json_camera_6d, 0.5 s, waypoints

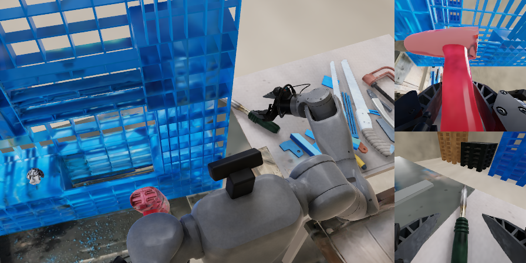R 223 -97 1499, -67 -7 73, 57 -68 45, 82. L -81 254 1048, 44 -78 44, -7 -52 -85, 42. Camera 1276, 0 -58 -82
{"right": {"position": [0.223, -0.097, 1.499], "rotation": [-0.469, -0.726, -0.503, 0.571, -0.684, 0.455], "gripper": 0.082}, "left": {"position": [-0.081, 0.254, 1.048], "rotation": [-0.896, -0.346, 0.279, -0.066, -0.516, -0.854], "gripper": 0.042}}

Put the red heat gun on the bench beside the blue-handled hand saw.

{"right": {"position": [0.223, -0.097, 1.499], "rotation": [-0.469, -0.726, -0.503, 0.571, -0.684, 0.455], "gripper": 0.082}, "left": {"position": [-0.039, 0.262, 1.046], "rotation": [-0.829, -0.411, 0.379, -0.133, -0.513, -0.848], "gripper": 0.000}}
